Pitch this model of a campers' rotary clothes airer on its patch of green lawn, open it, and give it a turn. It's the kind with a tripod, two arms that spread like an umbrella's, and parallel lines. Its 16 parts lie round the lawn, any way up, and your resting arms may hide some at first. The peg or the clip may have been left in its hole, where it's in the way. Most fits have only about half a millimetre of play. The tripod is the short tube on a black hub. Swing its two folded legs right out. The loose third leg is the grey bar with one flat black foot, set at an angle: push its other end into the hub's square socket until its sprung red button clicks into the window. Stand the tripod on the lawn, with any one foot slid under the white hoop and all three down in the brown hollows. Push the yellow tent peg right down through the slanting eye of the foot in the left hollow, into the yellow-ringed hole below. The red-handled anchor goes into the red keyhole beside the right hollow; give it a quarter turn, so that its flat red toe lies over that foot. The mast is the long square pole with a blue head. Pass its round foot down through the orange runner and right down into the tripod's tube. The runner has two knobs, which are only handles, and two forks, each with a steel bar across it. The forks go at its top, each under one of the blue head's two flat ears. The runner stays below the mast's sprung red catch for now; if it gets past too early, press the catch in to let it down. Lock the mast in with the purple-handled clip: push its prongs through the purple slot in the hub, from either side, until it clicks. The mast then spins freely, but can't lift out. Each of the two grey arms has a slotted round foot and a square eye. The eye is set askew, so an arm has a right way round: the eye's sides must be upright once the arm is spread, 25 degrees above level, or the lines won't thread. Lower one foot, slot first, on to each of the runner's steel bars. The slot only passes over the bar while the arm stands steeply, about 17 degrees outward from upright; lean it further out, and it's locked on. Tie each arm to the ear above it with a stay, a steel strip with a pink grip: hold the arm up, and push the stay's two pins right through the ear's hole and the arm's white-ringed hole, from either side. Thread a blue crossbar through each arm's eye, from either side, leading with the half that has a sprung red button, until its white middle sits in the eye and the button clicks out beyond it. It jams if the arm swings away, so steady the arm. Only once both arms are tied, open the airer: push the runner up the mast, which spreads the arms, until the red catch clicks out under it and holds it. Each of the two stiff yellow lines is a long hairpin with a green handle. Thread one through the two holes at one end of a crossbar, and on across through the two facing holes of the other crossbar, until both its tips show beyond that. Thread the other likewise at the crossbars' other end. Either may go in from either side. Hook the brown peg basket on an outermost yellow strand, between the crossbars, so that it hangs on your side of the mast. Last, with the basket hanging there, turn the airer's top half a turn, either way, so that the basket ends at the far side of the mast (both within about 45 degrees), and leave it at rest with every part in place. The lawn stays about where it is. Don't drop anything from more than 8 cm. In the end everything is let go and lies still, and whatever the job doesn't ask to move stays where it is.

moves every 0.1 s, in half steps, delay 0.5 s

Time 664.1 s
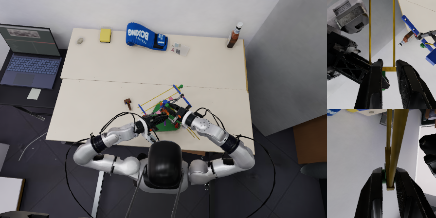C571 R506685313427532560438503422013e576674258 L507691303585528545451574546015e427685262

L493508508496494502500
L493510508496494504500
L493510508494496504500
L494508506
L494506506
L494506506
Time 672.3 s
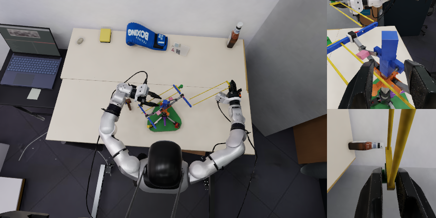C571 R592717359502506600499400506014e578695273 L500709326594526479479496402034e445697291

L504488496
L504488496
L504488496
L504488496
L504488496
L504488496
L504490496
L502490496
L502490496
L516492493
L525494490
L529494490
L525494490
L521494491
L521494491
L521496491
L521496491
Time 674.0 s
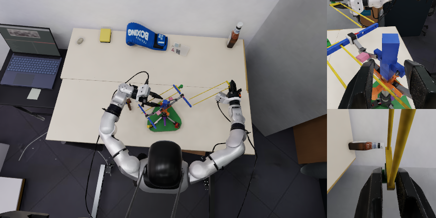C571 R592717359502506600500400507014e578695273 L503709325594526479480496402034e445697291

L518494493
L512494493504502500466
L506492496504502500466
L504492494504502500480
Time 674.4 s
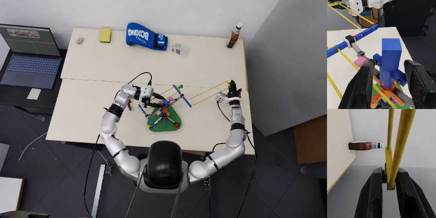C571 R592717359502507600500400507014e578695273 L506710325594526479480496402034e445697291

L504492496504502500482
L504492496504502500482
L504492496504502500482
L504492496
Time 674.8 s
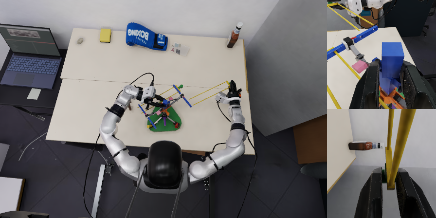C571 R592717359502507600500400507014e578695273 L508710324594526479480496402019e445697292

L504492496
L504492496
L504492496
L502492498
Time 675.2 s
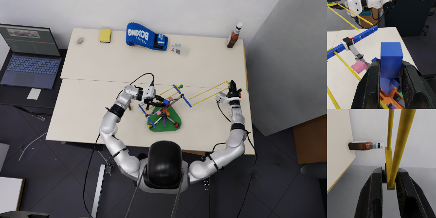C571 R592717359502506600500400507014e578695273 L508710324594527480480497402019e445697292

L502492498
L500492500
L500492500
L500492500
L502492500
L502492500
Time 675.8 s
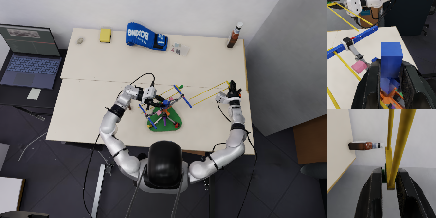C571 R592717359502506600500400507014e578695273 L508710324594527479479497402019e446697292

L500492500
L500494500
L500494500
L500492500
L500496498500510498490
L498500498500520500490
L498500498500516500490
L496500500500508500490
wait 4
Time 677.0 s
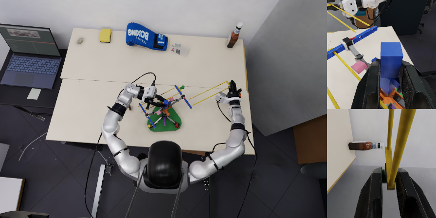C571 R592717359502506600500400507014e578695273 L508710324592527472472497404019e448698293

R496504496
R494508492
R494506492
R498504496
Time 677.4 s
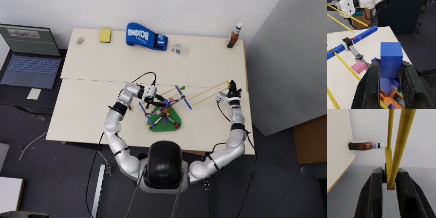C571 R592717359502506600500400507014e578695273 L508710324592527472471497404019e449698294

hold
hold
hold
R500502498
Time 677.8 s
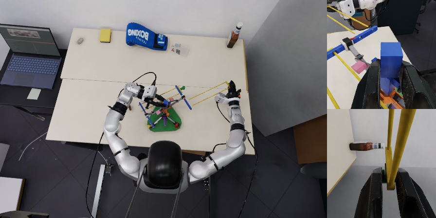C571 R591718358502506600501400506014e578695273 L508710323592527471471497404019e449698294

R500504496
R500504496
hold
hold
hold
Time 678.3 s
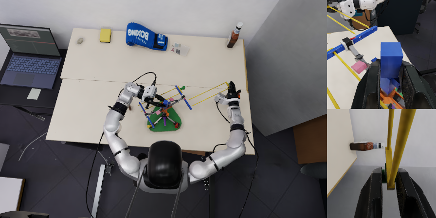C571 R591718358502506600500400506014e579695272 L508710323592527471471497404019e449698294

R498502496
R494502492498500502490
R490500495
R488496497500498500490
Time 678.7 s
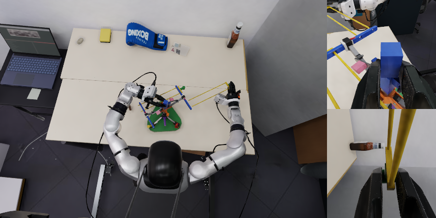C571 R591718358502506600500400506014e579695272 L508710323592527471471497404019e449698294

R488498499
R488498497
R488498497
R486498495
R484498495
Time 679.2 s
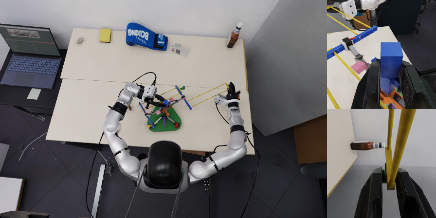C571 R590718357502507600501400507014e579694271 L508710323592527471471497404019e449698294

R482498493500500498490
R484500495
R488500497
R492500500
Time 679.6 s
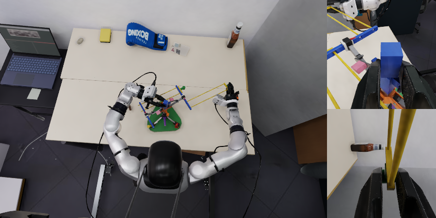C571 R588718356502507600500400507014e580693270 L508710323592527471471497404019e449698294

R496498500
R496498502
R496498502
R496498502
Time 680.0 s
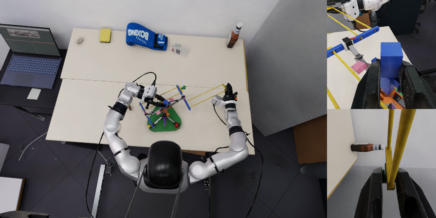C571 R586718355502507600500400507014e580692269 L508710323592527471471497404019e449698294

R496498502
hold
R496498502
hold
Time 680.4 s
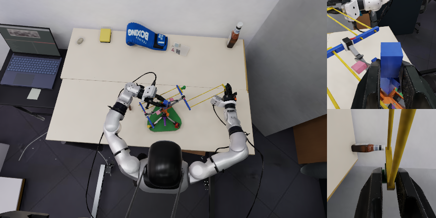C571 R586718355502507600499400507014e580692269 L508710323592527471471497404019e449698294

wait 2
R488496497502498500508
R480496493
R480498493
R483502491500496500500
R485502491
R483502491500494500500
R488502495
R490502495498484502500
R486502493498470502500
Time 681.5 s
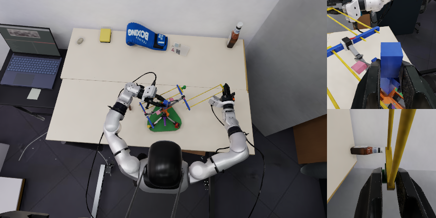C571 R583717354501506600499400506014e580691268 L508710323592527471471497404019e449698294

R481504491498460502500
R481508491496460502500
R484506493496472502500
R486504495498484502500
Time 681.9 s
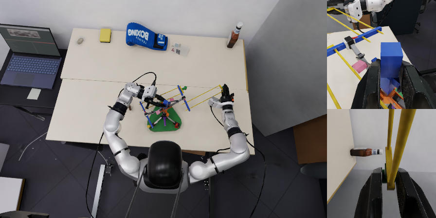C571 R582716353498505600499400505014e580691267 L508710323592527471471497404019e449698294

R486504497498492504500
R486508499498494504500
R486508499496494504500
R486506499498496502500
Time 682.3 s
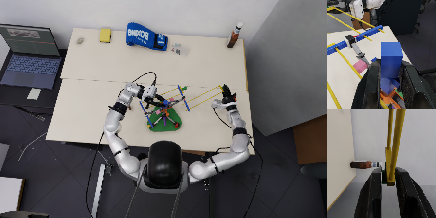C571 R581716352479505598498400505014e581693268 L508710323592527471471497404019e449698294

R486508499496496502500
R486506499496496502500
R488506499498494504500
R488506499498494504500
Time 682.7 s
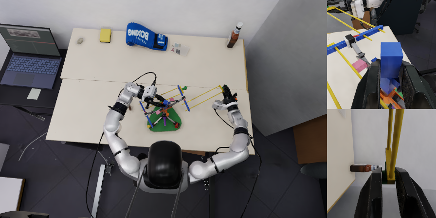C571 R581716352478505597498400504014e581693268 L508710323592527471471497404019e449698294

R486504499498494504500
R486504499
R486506499
R488502493498500502490
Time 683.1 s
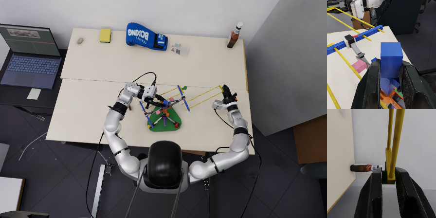C571 R581716352478505597498400505014e581693268 L508710323592527471471497404019e449698294

R491498487500502500490
R491496483500504498487
R491496483502506496487
R475500480500504498487
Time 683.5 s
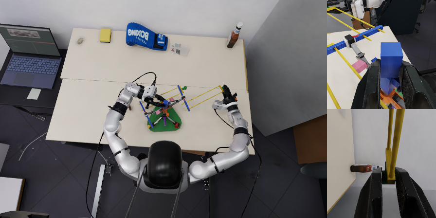C571 R581716352478505597498400505014e581693267 L508710323592527471471497404019e449698294

R465504478
R452508477
R448508477
R450508477
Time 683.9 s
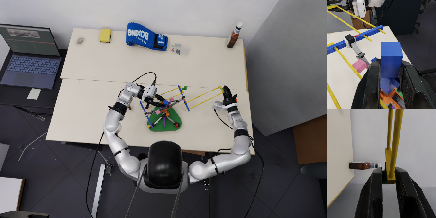C571 R580715349481504598496400503013e582691264 L508710323592527471471497404019e449698294

R457508481
R463508484
R475506490
R479504491
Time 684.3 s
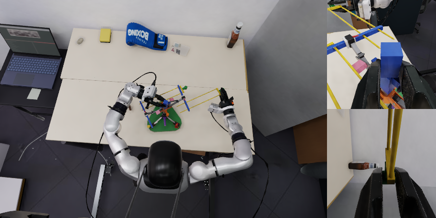C571 R574714346483504598496400503013e583690260 L508710323592527471471497404019e449698294

R481502491
R481502489
R479502489
R477502491
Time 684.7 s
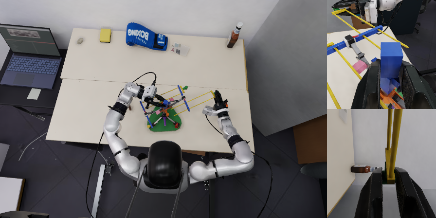C571 R568715343482505598496400504013e583689258 L508710323592527471471497404019e449698294

R479502491
R486502493
R490502497
R494502498
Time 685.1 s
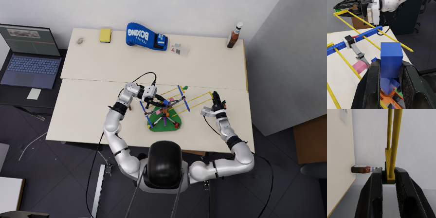C571 R566715342483505598496400504013e583689258 L508710323592527471471497404019e449698294

R494502498
R494502498
R494502498
R494502498
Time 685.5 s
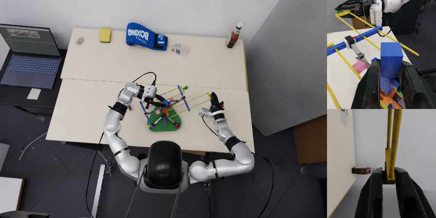C571 R564715341483505598495400504013e583689257 L508710323592527471471497404019e449698294

R494502498
R494502498
R494502498
R494502498
R494502498
R496502498
R488506495498500504490
R481510491498500506490
R467508484498500506490
R459508481
R450506477
R448502477
R450502477
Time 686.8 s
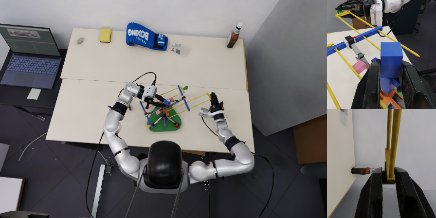C571 R564715340484504599496400503013e583689258 L508710323592527471471497404019e449698294

R457502479
R465502482
R479502487
R481502489
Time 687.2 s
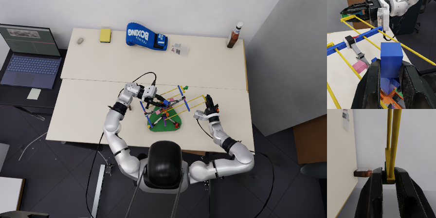C571 R557716337484504599497400504013e583689259 L508710323592527471471497404019e449698294

R479502491
R481502491
R479504489
R479504489
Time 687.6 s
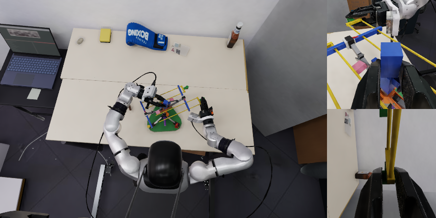C571 R551716334484504599497400504013e582688261 L508710323592527471471497404019e449698294

R479504489
R487506491
R492506493
R494506494
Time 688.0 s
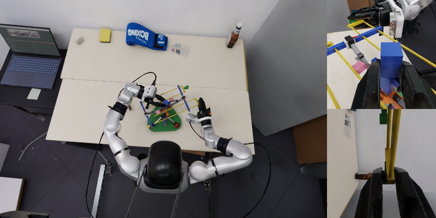C571 R548715333484504599498400504013e581688263 L508710323592527471471497404019e449698294

R496506496
R496506496
R496506496
R496506496
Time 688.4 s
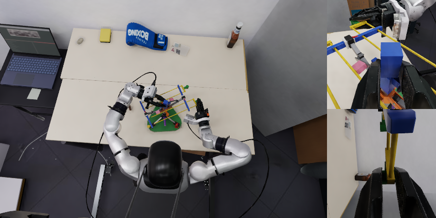C571 R546715332484504599498400503013e581688265 L508710323592527471471497404019e449698294

R496506496
R496506496
R496506496
R498504498
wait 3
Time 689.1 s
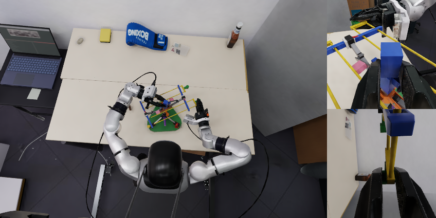C571 R546715332484504599498400504013e581688265 L508710323592527471471497404019e449698294

R496498494498500498490
R491494491
R489494491
R492498493
R490500495
R488502497500500502490
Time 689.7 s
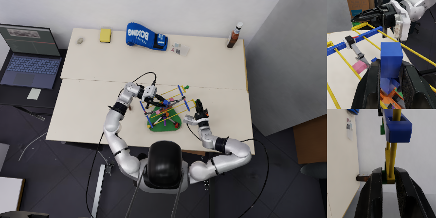C571 R545716332483505598498400505013e581688265 L508710323592527471471497404019e449698294

R488502495
R490502495
R492500495
R490502495500500502490
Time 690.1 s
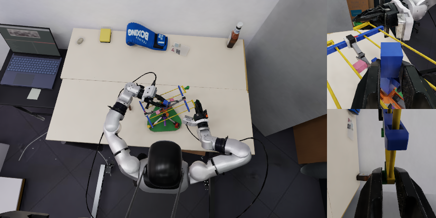C571 R544715330484505599497400505013e580688265 L508710323592527471470497405019e449698294

R494502496
hold
hold
hold
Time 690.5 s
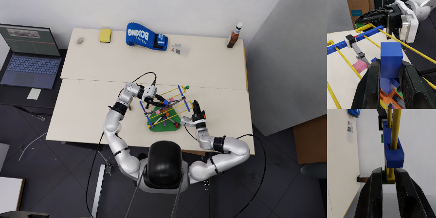C571 R541715330483505598498400505013e579688268 L508710323592527471471497404019e449698294

hold
R494500496
R490500495
R492500497
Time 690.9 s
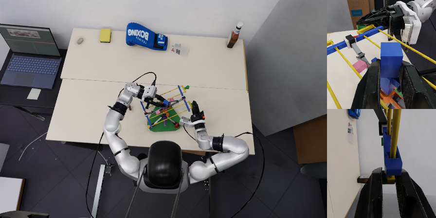C571 R540715329483505598498400505013e579688269 L508710323592527471471497404019e449698294

R492500495
R490500495
R492500497
hold
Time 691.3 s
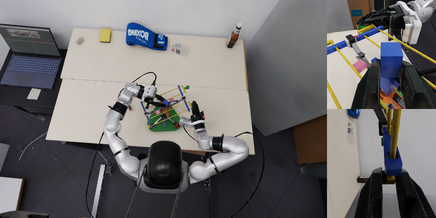C571 R539715329483505598498400505013e578688270 L508710323592527471471497404019e449698294

hold
hold
hold
R500500498500500500514 L500500500500500500515
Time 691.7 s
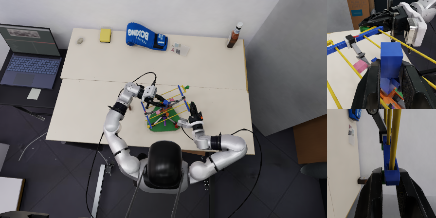C571 R538715328483505598498400505013e577688271 L508710323592527471471497404019e449698294

R500500498500500500514 L500500500500500500515
R500502500500500500510 L502500500500500500512
hold
hold
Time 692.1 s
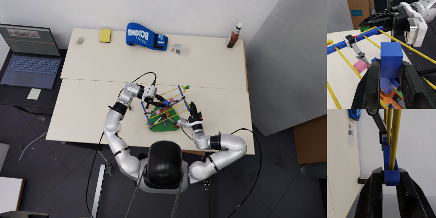C571 R538715328483505598498400505013e577688272 L508710323592527471471497404019e449698294

hold
hold
R503500490 L490496503
R505500482 L482494505
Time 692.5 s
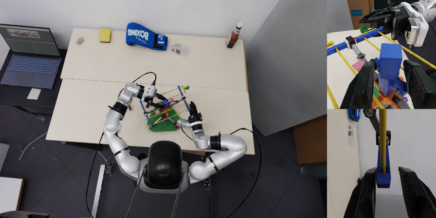C571 R537715328482505598499400505026e577688272 L508710323592527471471497404032e449698294

R507502478 L478494507
R507512478 L479494509
R513522477490504499500 L480494507
R517522479490504499500 L480494507
R519520487492506500500e472470506 L482496507
R519520491492508502500 L486498507
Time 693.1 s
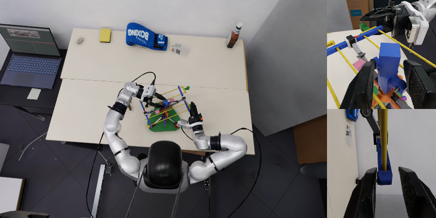C571 R537712326481501598498400500026e575684272 L506709324592527470470496405032e449697294

R512512495496506500500 L492500504
R508506498
R506506498
R506506498
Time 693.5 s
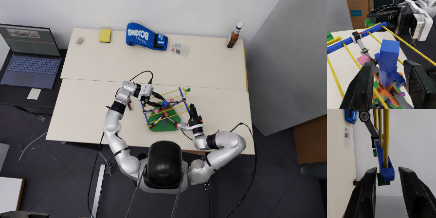C571 R537713323481502598498400502026e569675273 L503708325592527470470496405032e449697294

R506506498
R506506498
R504506498
R504506498
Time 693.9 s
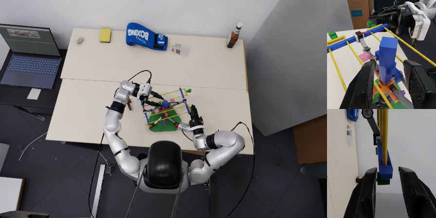C571 R538714323482503598498400502026e568675274 L503708325592526471470497405032e449697294

R506506498
R506506500
R504506500
R504506498
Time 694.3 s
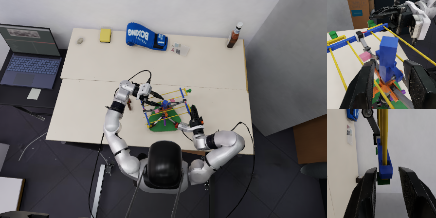C571 R538714323482502598498400502026e568675274 L503708325592527471471497404032e449697294

R504506498
R506504500
R506506500
R506506500
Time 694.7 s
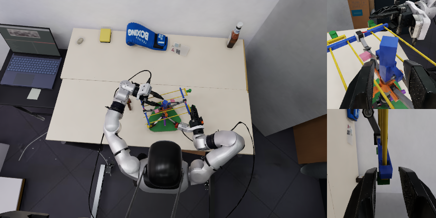C571 R538714323483503598498400503026e568675274 L503708325592527471471497404032e449697294

R504504498
R504504498
R506504500 L483496511500490508500
R506504500 L465494522499480518500
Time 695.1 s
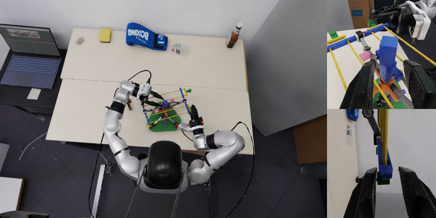C571 R538714323482503598498400503026e568675274 L503708325592527471471497404032e449697294

R506504500 L466496526498472526500
R504504500 L477504523496470528500
R504504498 L485508521494468530488
R506504500 L493512518494470530487
R506504500 L493514518494468530492
